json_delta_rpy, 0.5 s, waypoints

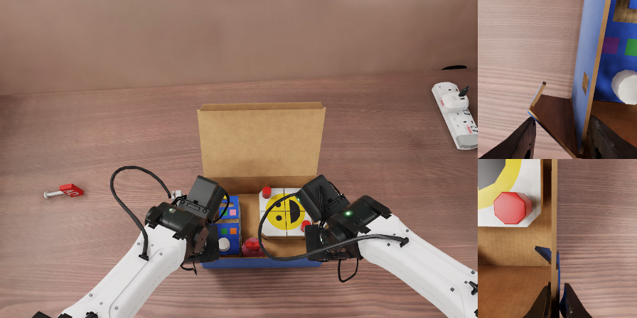R 241 -122 87, 15 -2 -99, -4 -100 1, 5. L 247 147 93, 16 4 -99, 7 -100 -3, 37. Camera 10 55 898, 49 -1 -87, -4 -100 -1

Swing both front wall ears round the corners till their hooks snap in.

{"right": {"position": {"x": 0.1, "y": 0.0, "z": 0.0}, "grip": 0.00}, "left": {"position": {"x": 3.2, "y": -12.5, "z": 0.1}, "rotation": {"roll": -1.4, "pitch": -0.4, "yaw": -6.3}, "grip": 0.23}}
